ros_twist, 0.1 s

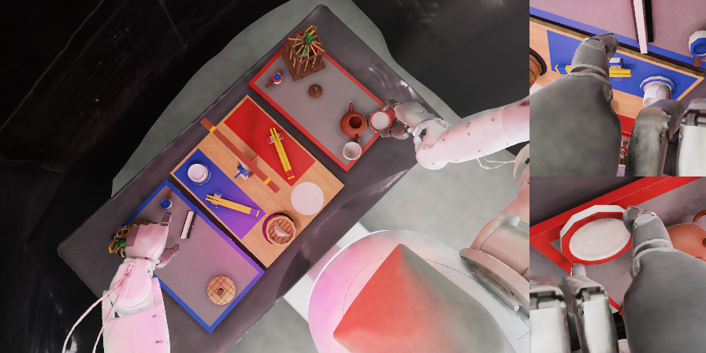R 305 -412 36, 18 13 -98, -57 82 0, 62, tips -55 -60 201, -55 -138 202, -25 -78 96, -5 -80 91, 13 -87 81. L 498 288 151, 0 0 -100, 90 -44 0, 62, tips -54 60 199, -54 133 199, -27 76 99, -5 79 94, 13 84 84. Camera 381 40 1010, 6 -6 -100, -69 -73 0

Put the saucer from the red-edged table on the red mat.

right_twist: {linear: {x: -0.005, y: -0.002, z: -0.003}, angular: {x: 0.05, y: 0.07, z: -0.01}}
right_gripper: {position: 0.084}
right_thumb: {thumb_x: -0.022, thumb_y: 0.050, thumb_z: -0.002}
right_index: {index_x: -0.007, index_y: -0.016, index_z: -0.001}
right_middle: {middle_x: 0.000, middle_y: 0.000, middle_z: 0.000}
right_ring: {ring_x: 0.000, ring_y: 0.000, ring_z: 0.000}
right_little: {little_x: 0.000, little_y: 0.000, little_z: 0.000}
left_twist: {linear: {x: 0.000, y: 0.000, z: 0.000}, angular: {x: 0.00, y: 0.00, z: 0.00}}
left_gripper: {position: 0.064}
left_thumb: {thumb_x: 0.000, thumb_y: 0.000, thumb_z: 0.000}
left_index: {index_x: 0.000, index_y: 0.000, index_z: 0.000}
left_middle: {middle_x: 0.000, middle_y: 0.000, middle_z: 0.000}
left_ring: {ring_x: 0.000, ring_y: 0.000, ring_z: 0.000}
left_little: {little_x: 0.000, little_y: 0.000, little_z: 0.000}
